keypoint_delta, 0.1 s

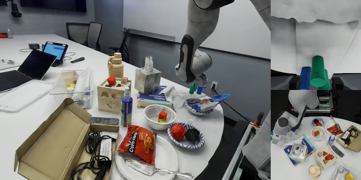R 387 368 882, 41 86 30, -60 0 80, 43. Camera 459, 3 44 90, 100 -6 0

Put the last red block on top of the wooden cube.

R480474458490507488488510486
